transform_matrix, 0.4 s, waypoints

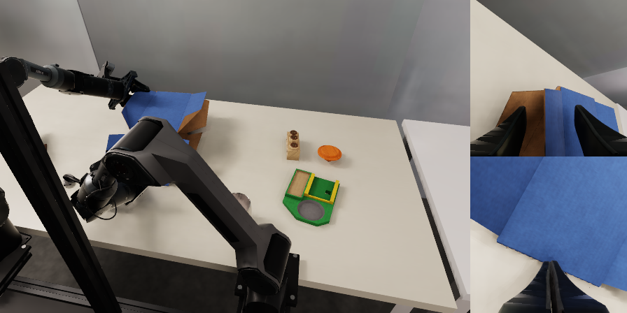R 239 71 14, 82 -3 -57, 28 -85 45, 0. L 553 190 104, 69 -55 -48, 4 -63 78, 48. Camera -316 -294 630, 75 15 -64, 20 -98 1
right matrix: 0.497 0.283 0.820 0.239 0.527 -0.849 -0.026 0.071 0.689 0.445 -0.572 0.014; gripper: 0.000
left matrix: 0.724 0.037 0.689 0.553 0.552 -0.630 -0.547 0.190 0.414 0.776 -0.477 0.104; gripper: 0.048

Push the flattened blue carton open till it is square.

right matrix: 0.504 0.292 0.813 0.241 0.527 -0.850 -0.021 0.071 0.684 0.439 -0.582 0.011
left matrix: 0.719 0.033 0.694 0.555 0.551 -0.635 -0.541 0.190 0.423 0.771 -0.475 0.105
